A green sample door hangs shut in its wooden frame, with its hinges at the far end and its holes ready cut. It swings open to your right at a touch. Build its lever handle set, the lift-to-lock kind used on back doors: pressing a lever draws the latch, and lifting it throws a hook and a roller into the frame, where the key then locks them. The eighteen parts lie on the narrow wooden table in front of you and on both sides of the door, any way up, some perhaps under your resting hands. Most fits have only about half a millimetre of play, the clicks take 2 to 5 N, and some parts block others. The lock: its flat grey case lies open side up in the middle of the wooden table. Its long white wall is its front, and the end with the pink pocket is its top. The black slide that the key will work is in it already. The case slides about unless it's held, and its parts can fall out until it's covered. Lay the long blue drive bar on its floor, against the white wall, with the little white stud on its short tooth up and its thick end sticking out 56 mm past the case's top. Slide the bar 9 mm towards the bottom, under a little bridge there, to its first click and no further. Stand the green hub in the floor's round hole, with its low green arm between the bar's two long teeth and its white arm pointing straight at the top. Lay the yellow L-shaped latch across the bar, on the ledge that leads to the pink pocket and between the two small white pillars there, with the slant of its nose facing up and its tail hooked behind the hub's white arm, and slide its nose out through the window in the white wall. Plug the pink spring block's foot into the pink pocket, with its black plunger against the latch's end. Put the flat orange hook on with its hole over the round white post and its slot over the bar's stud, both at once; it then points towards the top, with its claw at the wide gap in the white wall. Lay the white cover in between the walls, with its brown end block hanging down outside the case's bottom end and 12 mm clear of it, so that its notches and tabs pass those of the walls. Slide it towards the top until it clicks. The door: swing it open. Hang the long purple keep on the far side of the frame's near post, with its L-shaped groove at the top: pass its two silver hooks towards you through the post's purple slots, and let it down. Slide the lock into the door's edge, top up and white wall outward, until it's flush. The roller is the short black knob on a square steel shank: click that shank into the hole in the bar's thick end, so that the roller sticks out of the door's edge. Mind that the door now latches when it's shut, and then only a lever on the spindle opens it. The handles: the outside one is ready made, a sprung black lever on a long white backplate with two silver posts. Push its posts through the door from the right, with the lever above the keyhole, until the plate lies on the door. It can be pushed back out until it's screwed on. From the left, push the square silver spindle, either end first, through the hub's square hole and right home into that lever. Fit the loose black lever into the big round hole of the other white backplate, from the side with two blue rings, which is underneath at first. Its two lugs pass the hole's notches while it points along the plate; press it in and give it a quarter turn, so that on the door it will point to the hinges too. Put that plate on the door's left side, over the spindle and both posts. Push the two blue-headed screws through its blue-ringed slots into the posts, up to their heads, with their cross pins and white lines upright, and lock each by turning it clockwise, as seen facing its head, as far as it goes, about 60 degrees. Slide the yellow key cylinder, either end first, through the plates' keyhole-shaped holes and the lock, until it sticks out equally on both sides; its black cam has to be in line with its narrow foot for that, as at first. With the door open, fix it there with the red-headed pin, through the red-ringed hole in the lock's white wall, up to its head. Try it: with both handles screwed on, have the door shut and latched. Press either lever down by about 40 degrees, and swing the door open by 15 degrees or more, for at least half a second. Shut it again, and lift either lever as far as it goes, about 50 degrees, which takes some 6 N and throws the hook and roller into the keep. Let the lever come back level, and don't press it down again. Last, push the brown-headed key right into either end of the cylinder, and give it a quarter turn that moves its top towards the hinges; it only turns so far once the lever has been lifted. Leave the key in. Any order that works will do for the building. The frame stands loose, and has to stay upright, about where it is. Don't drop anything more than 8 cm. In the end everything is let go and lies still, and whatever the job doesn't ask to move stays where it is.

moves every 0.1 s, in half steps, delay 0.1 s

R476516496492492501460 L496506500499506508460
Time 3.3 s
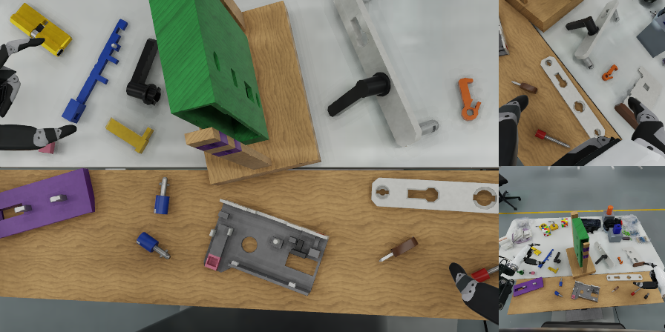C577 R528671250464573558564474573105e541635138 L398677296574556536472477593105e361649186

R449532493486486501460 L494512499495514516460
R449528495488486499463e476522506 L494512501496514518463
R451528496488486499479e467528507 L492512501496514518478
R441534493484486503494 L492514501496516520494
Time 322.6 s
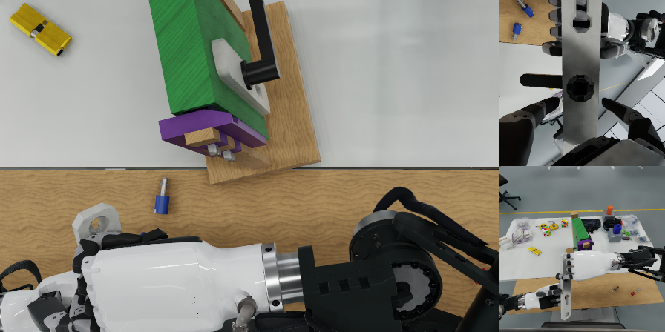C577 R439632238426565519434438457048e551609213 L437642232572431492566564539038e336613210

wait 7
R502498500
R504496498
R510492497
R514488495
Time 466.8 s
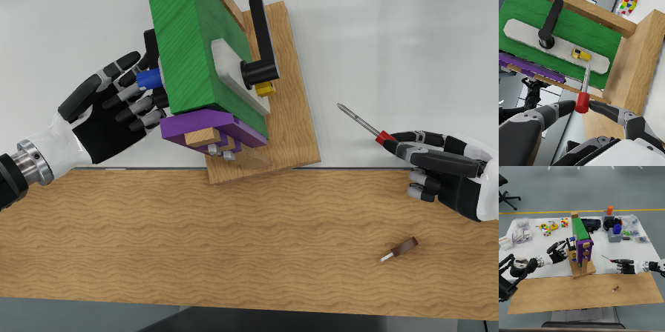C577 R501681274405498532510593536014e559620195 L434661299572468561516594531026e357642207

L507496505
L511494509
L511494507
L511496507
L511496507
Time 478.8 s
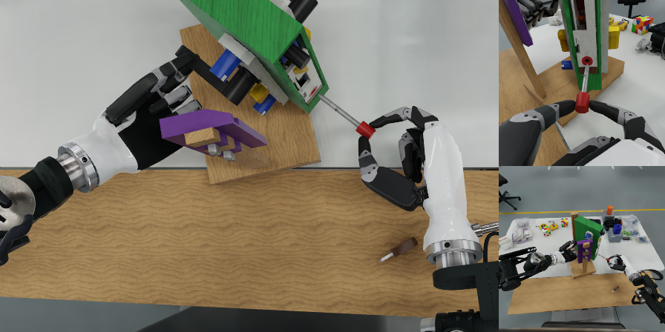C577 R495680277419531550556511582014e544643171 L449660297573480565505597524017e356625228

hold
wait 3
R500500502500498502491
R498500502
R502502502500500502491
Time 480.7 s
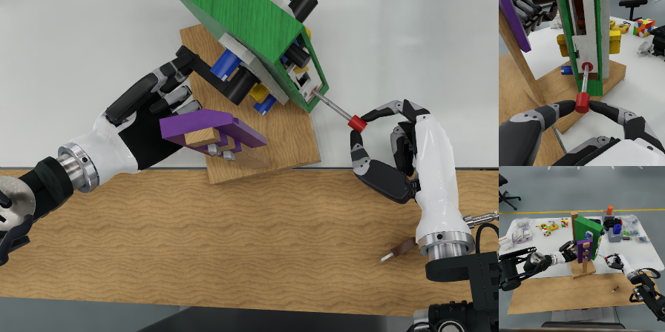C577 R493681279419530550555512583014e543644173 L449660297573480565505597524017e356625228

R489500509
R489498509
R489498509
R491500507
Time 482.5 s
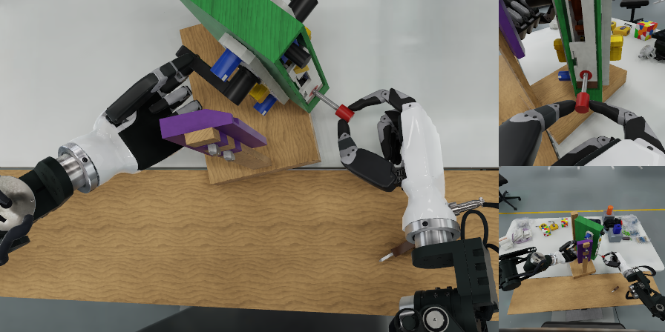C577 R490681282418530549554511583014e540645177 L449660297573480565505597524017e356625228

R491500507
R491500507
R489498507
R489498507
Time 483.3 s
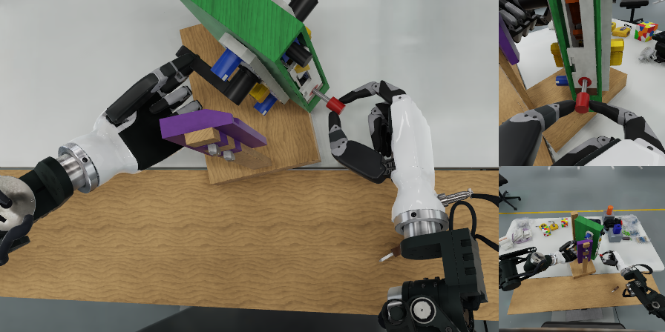C577 R487681285419530550555510583014e538646179 L449660297573480565505597524017e356625228

R490500505
R490500505
R491500507
R489500507
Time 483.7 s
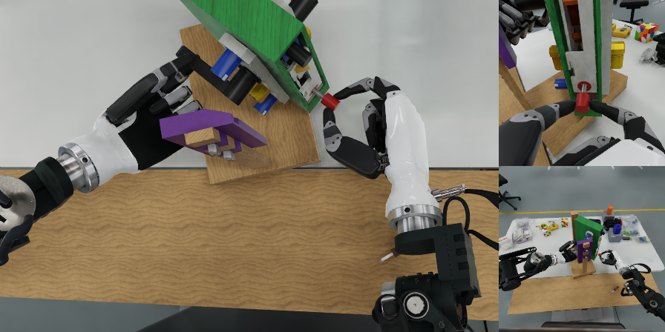C577 R485681286419530550555510583014e537646181 L449660297573480565505597524017e356625228

R490500505
R490500505
R490500505
R492500505
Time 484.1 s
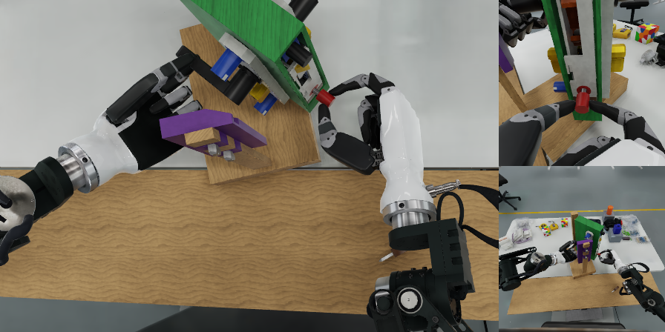C577 R484680287419530550555510583014e536647182 L449660297573480565505597524017e356625228

R494500503
R494500503
R494500503
R494500503
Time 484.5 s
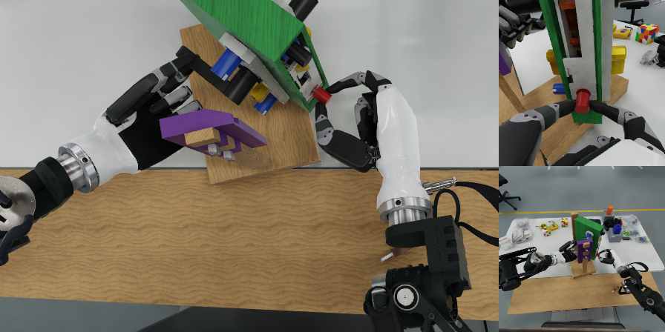C577 R483680288419530550554510583014e536647183 L449660297573480565505597524017e356625228

R496500502
R496500502
R496500502
R496500502
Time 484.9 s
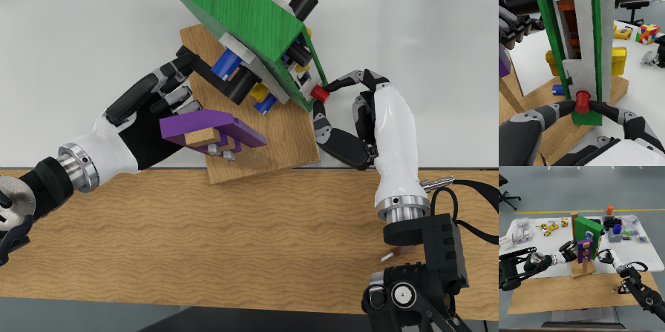C577 R483680288418530549554510583014e536647183 L449660297573480565505597524017e356625228

R494500503
R500500500
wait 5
R500500500500500500520
R500500500500500500520
R500500500500500500512
hold
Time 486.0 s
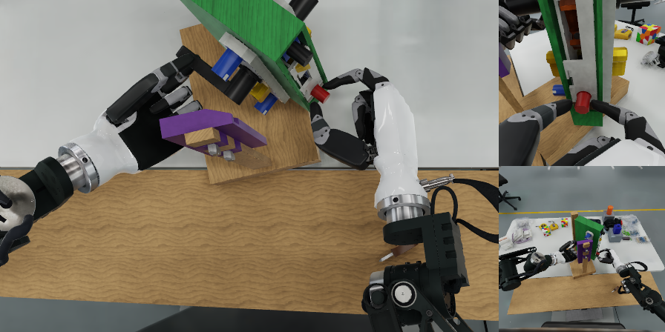C577 R483680288418530549554510584021e536647183 L449660297573480565505597524017e356625228

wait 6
R502500500
R506500497
R512500495
R517500492
R525502486 Le497480512
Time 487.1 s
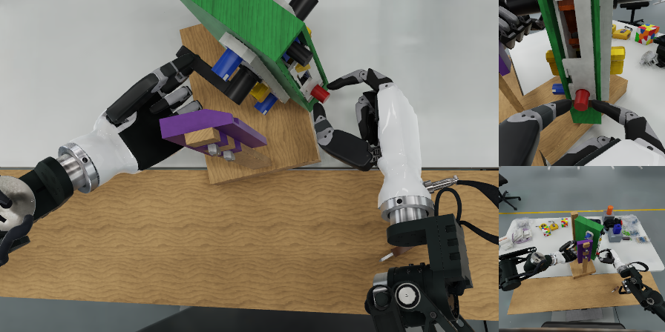C577 R485680287418530549554510583021e537646182 L449660297573480565505597524017e356624229

R533502483 Le497476514
R531478487502486500475 L494498501
R526454496504472502475 L488500501502500498490
R519436510508470501500 L484500503504500496490
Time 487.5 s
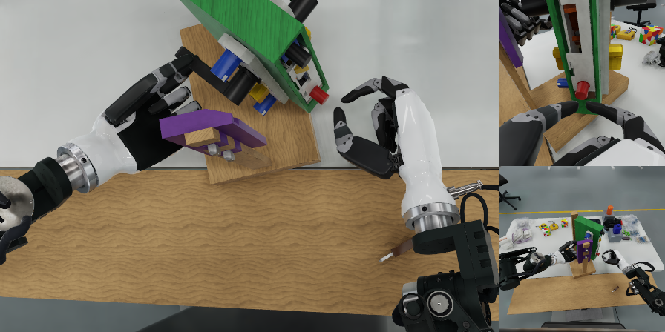C577 R489676285413528541545511589000e542643181 L448659296574479565506597524017e355622229

R508430517508472501500 L482500506
R503452516506482499500 L484500505504498500490
R496454518506482499500 L483500508504498498490
R484444522504476502500 L479500510e490482503
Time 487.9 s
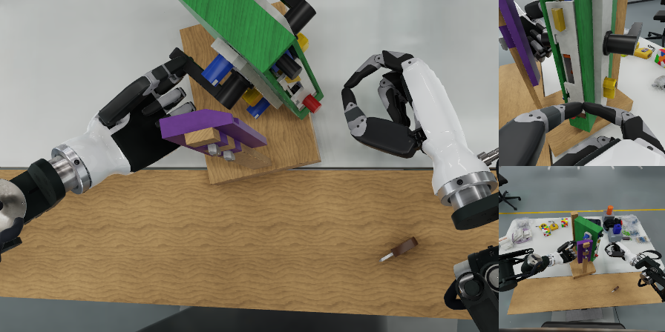C577 R489665287407525527529508595000e548638186 L447659296574476563508596526017e354622228

R488446523506482501500 L479502512502498498490e490482505
R482448524506482501500 L479502514504498498490
R470446523504476502500 L477502514
R474452520506480501500 L477502514
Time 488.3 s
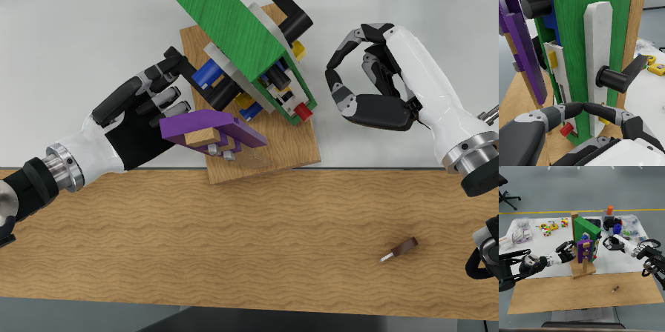C577 R484655291403523512514506599000e548634194 L445659296574474562511596527017e352621228

R466454519506480503500 L475502516504496500490
R455456516504474504500 L476504518504496498490
R449456513506472503500 L474504520
R451468509506476503500 L474504520502496500490
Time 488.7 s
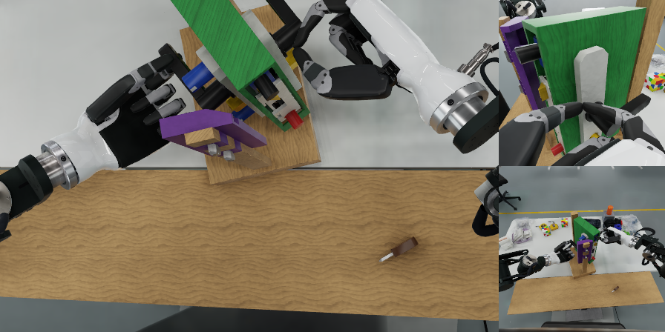C577 R476647294402520496496503600000e546630203 L444659297574471561514595528017e351620227

R468482505504486502500 L476504518
R475490494502500502500 L476504518502494500490
R478498482502508500500 L476506518
R484502481 L479506516
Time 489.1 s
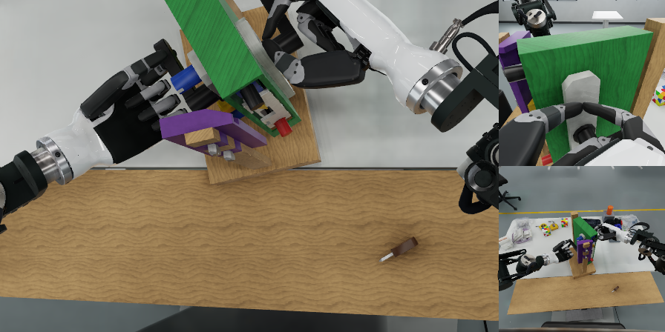C577 R471644294402520495495500600000e544630206 L442659299574469560515594530017e351620227

R484502483500502502500 L481506514
R485502485498506500500 L485506511500496500490
R487502487 L485506509
R487502487500502500500 L487506509
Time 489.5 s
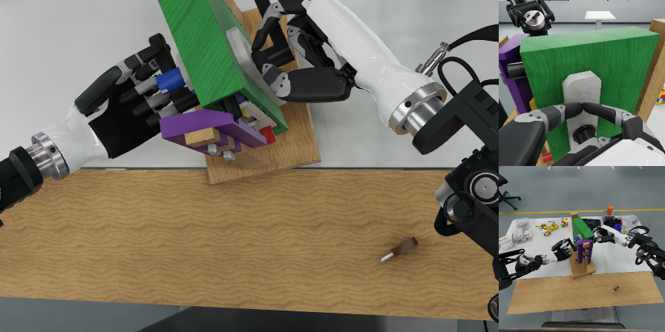C577 R469644292402520498499501600000e544632203 L440659300573469561515594530017e350620227

R485500487 L489506509500498498490
R487500487500500500500 L489506509
R485500489500502502500 L489506507
R485502489 L489506507
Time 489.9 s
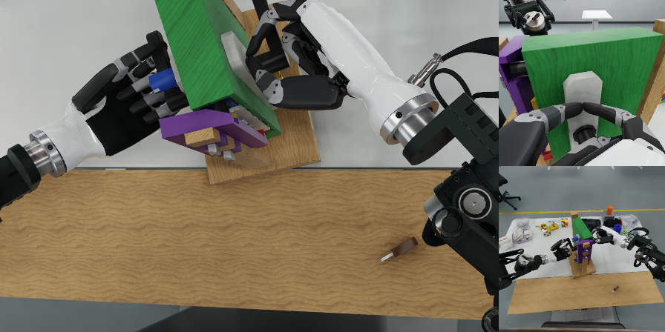C577 R467644291402520502502500600000e544633202 L439659301573467560516594531017e350620226

R483502488498500500500 L489506507
R483500488 L491506507
R483500488500498500500 L491506507
R485500489 L491506507
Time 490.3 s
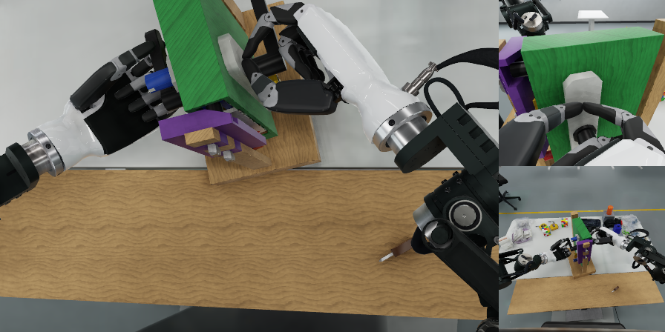C577 R467644290402520504504500600000e544634201 L439659301573467560517594531017e350620226

R485500489 L493506507
R487500489 L492506505
R487500491 L492506505
R487500491 L492506505
R487500491 L492506505
R487500491 L492506505
R487500491 L492506505
R487500491 L492506505
R487500491 L492506505498502500490
R487500491 L494506505498508500490
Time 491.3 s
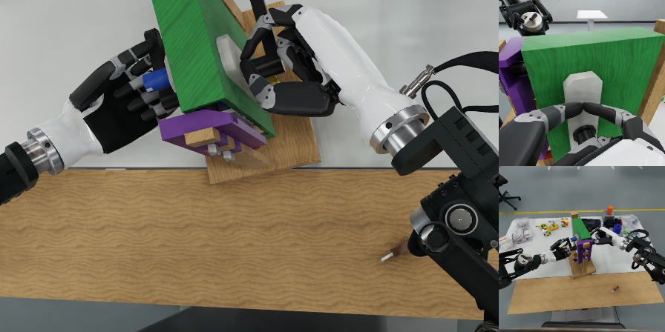C577 R466644290402520504504500600000e544634200 L439659301573467560517594530017e350620226

R487500491 L494504503500510500490
R489500493 L494504503500510500490
R491500495 L496504500498510500490
R494500497 L498504498498510502490
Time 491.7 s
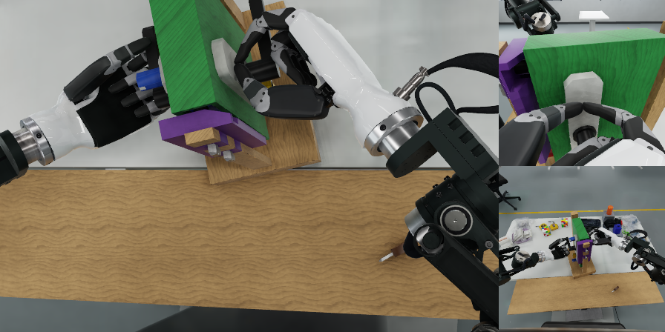C577 R465644289402520503503500600000e543634200 L438659302578467554519594529017e350618227

R496500498 L500504498
R496500498 L500504498
R496500498 L498504498
R496500498 L498504498
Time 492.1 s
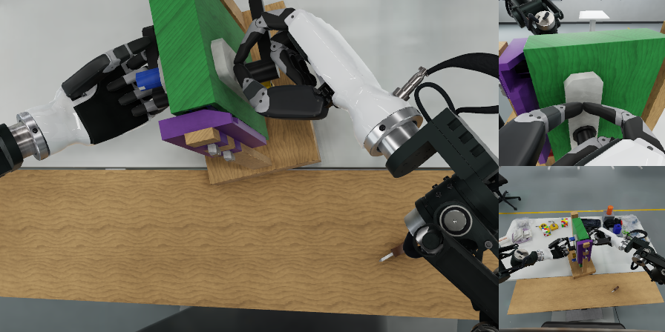C577 R465644289402520503503500600000e543635200 L438659302579468552519594529017e350618228

R496500498 L500504498
R496500498 L500504498
R496500498 L498504498
R496500498 L498504498
R498500498 L500512498486498497490
R500500498500502502500 L500520498471496495490
L500524496463496493490
L500524496463496493490
L501524494463494493490
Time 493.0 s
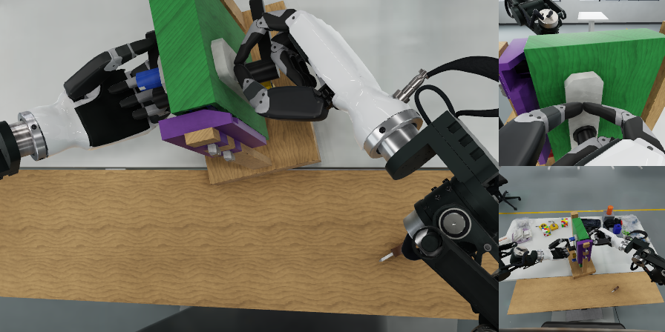C577 R465644289402519504504500600000e543635200 L438663301576477560524597507017e351617228

R500500498500498500500 L501524494461492495490
R500500500 L501524492462494497490
R502500500 L503522490464494497490
R508500503500496500500 L503522490466494497490
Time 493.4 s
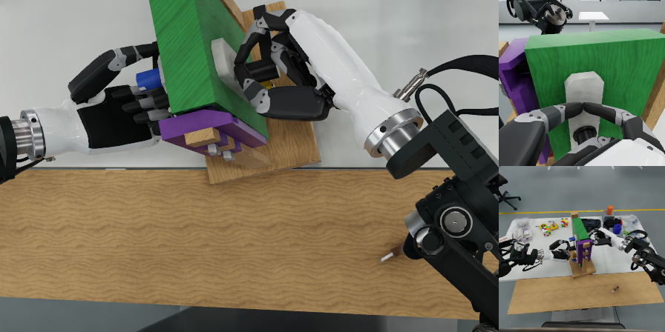C577 R465644289402519503503500600000e544634201 L438667299572492569528594481017e352617230

R515500509500492500500 L503520488466496497490
R524500518500490500500 L503518490472496499490
R532500525500490498500 L501516492478496500490
R535500529500490498500 L501510494486492501490
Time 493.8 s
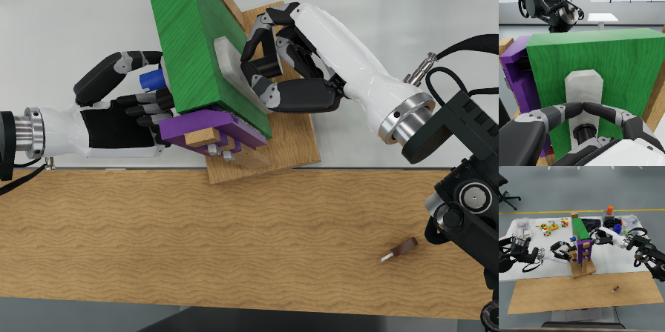C577 R468645290402519494494501600000e544632204 L439670297571505571531588463017e353617231

R533498531500490498500 L504508496496488502490e497486506
R529496531500492498500 L507506493500486500490e496488502
R525494532502492500500 L507504493502484502490
R521496528502492500500 L506500495514484503490
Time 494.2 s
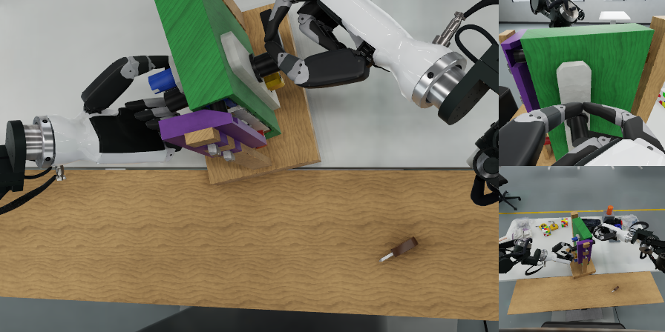C577 R473645295403519486486501599000e542627210 L441670296563505577535587466017e353617231

R516496527502494500500 L506496499526486504490
R510496521 L506492499529488507490
R508496517500498500500 L506490499531490509490
R507498509 L504490500531490513490
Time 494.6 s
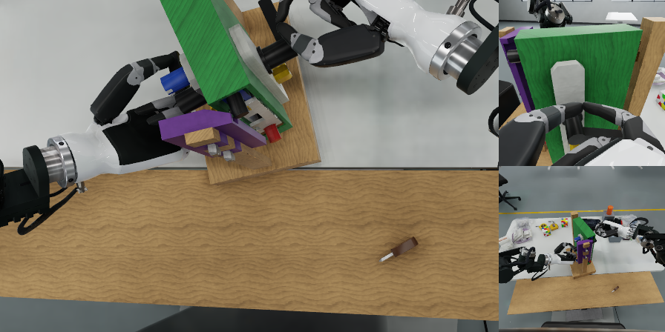C577 R475645298404519481481501598000e539624215 L442667297557490582532594490017e353620229

R505496508 L504490498529490513490
R502500504 L504488498528490516490
R502500504 L506490497526488516490
R504500504 L504496496515492511490
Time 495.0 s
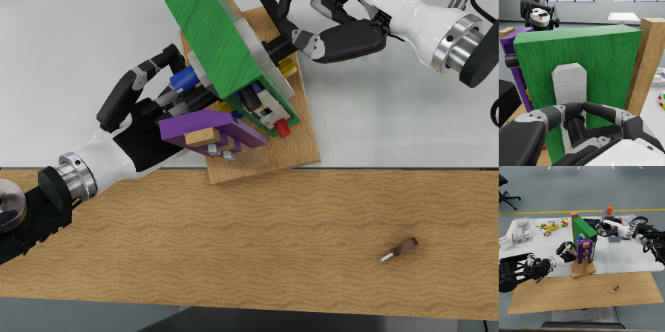C577 R475644299404519481481501598000e539623216 L443663298552477582521597514017e355623228

R504500504 L502498496509494507490
R504500504 L502496496513494511490
R504500504 L504496496515492511490
L502500496509494507490
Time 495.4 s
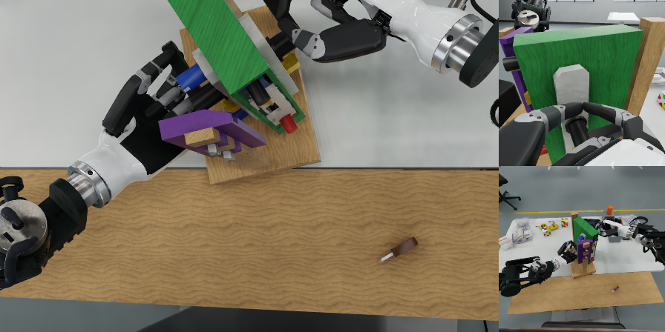C577 R475645299404519482481501598000e539623216 L443661298550472582514596525017e358625229

L502500496507496507490
L502498496511494511490e511522491
L502500496509496507490e509526487
L500506496
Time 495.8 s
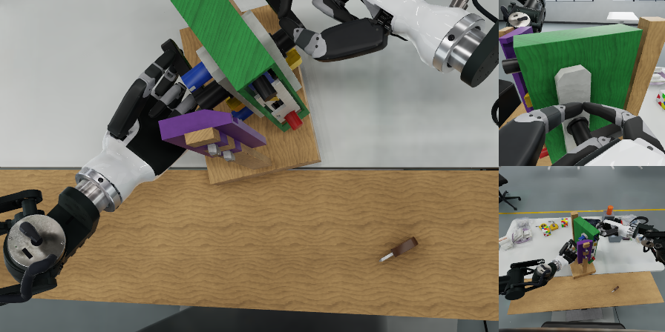C577 R476644299404519482482501598000e539623216 L444659298549468581507594533017e360628228

L500506496
L500506496
L500506496
L500506498
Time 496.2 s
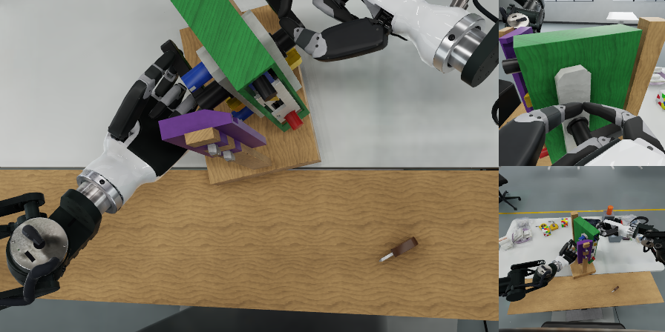C577 R476644299404519482482501598000e539623216 L443659298549468581508594533017e360630227

L500506498
L500506498
L500504498
L500504498
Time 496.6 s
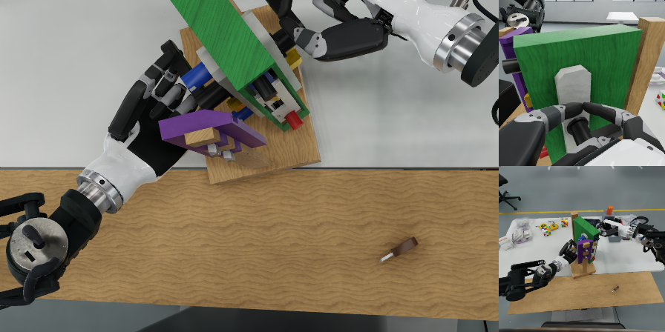C577 R476644299404519482482501598000e539624215 L443659298549468581508594533017e359628227

R495500492500504500500 L498504498498508500490
R491500485500506500500 L494504501498516500490
R486506475500506500500 L490504503500522502490
R486506475500508500500 L490504503500524502490
R484506473498508500500 L490504503500522502490e477480494
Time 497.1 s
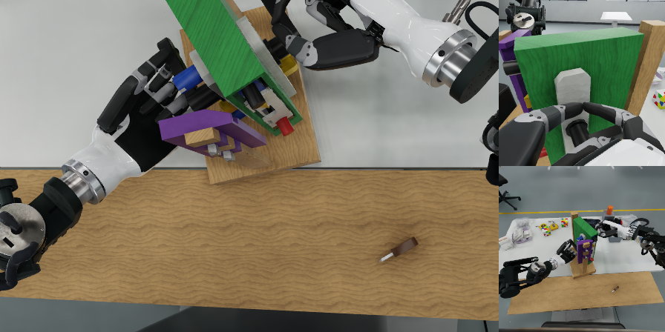C577 R473644297403520488488499599000e542627211 L442659299560468573512594531017e355624227

R484506475498508500500 L490504503498520500490e481484494
R484506477498508500500 L490506503498518500490
R484506479498508500500 L490504503500516500490
R482504482498508500500 L492504503500516500490
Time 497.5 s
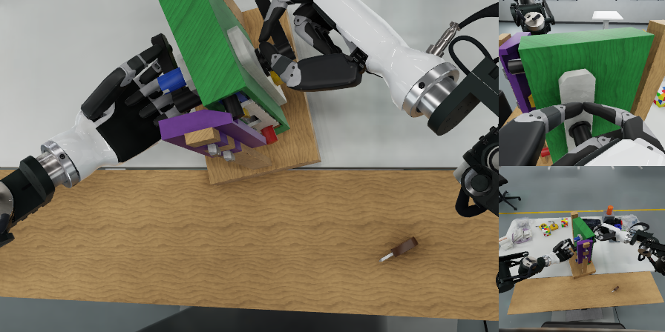C577 R470644293402520494494500600000e544630205 L440659300569468565516594529017e351620227

R482502482498506502500 L492504503498518502490
R482502484500506502500 L494504503498516502490
R485504485 L494504503500514500490
R489502489 L496504502500508500490
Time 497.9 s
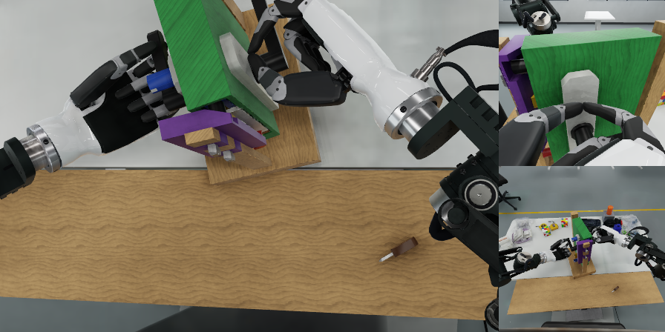C577 R467644291402519499499500600000e544633202 L439659301576468557520594527017e350617228

R491502493498502500500 L494504503500508502490
R487502491498504500500 L494504503500510502490
R489502491 L494504503500506502490
R491502493500502500500 L494504503500506502490
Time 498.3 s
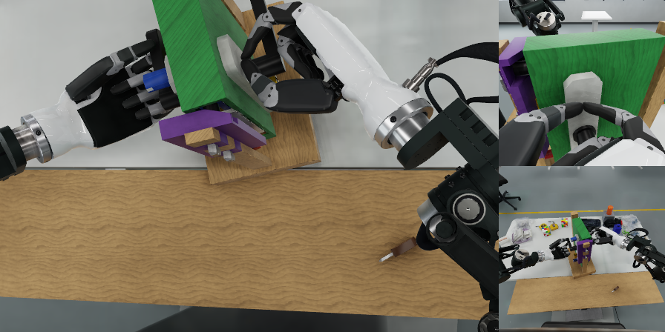C577 R466644290402519501501500600000e544634201 L439659301579468553521594526017e351616229

R489502493 L494504503500508502490
R487502491498502500500 L494504503500506502490
R489504491 L494504503500504502490
R491502493 L496504502
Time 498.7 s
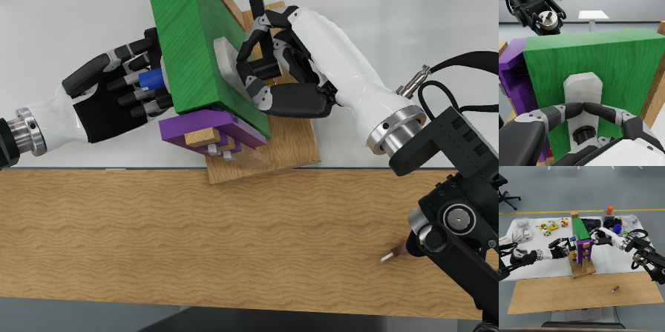C577 R465644289402520504504500600000e544634200 L439659302581468549522594525017e351616229

R491502493 L496504500
R493502495 L498504500
R493502495 L498504500
R493502495 L498504500
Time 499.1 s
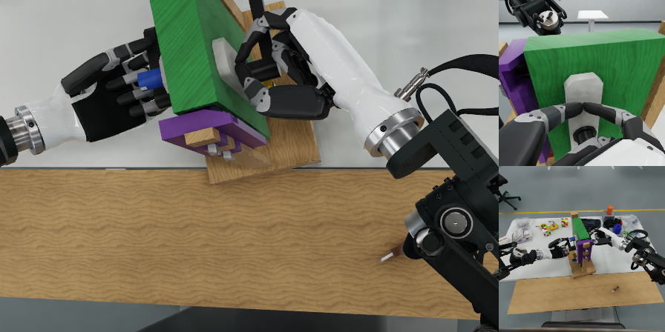C577 R465644289402520504504500600000e544634200 L438659302581469549522594524017e351616229

R493502495 L498504500
R493502495 L498504500
R493502495 L498504500
R493502495 L498504500
R493502495
R493502495 L498502500504498502490
R491502495 L498500500506496501490
R491502495 L498494500516496505490
R491502495 L498490500525494506490
R494502497 L500486496531496505490
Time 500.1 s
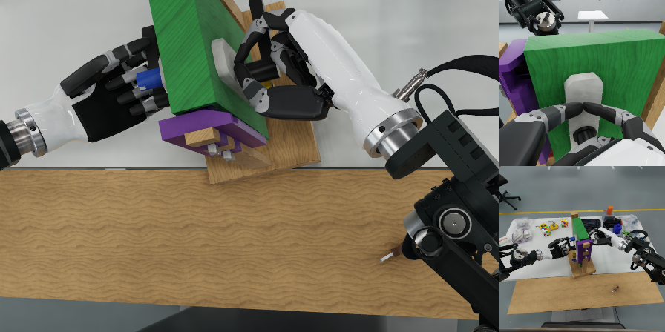C577 R465644289402520504504500600000e543635200 L438657302581465547519591536017e350616229

R494502497 L500484496535498507490
R494502497 L499484494535500509490
R494502497 L499484494535500509490
R494502497 L501484492537500507490
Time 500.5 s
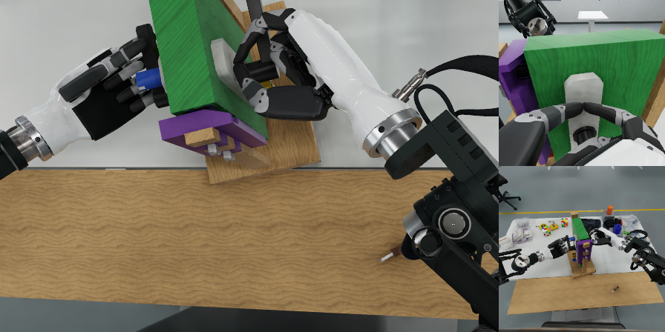C577 R465644289402520504504500600000e543635200 L438653301583458537514580559017e350618228

R494502497 L501484492537500507490
R494502497 L501486490535500507490
R494502497 L501486490535500507490
R494502497 L501488490533500507490
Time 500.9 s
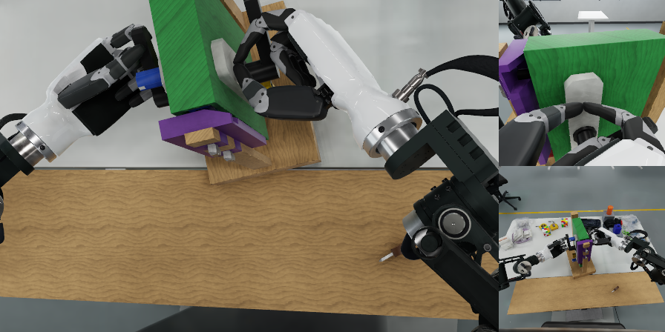C577 R465644289402520504504500600000e543635200 L439648299585454525510561578017e351620227

R494502497 L501490490531498507490e503518492
R494502497 L499496494518498504490e501516490
R494502497 L499498494512500503490
R494502497 L499496494518500504490
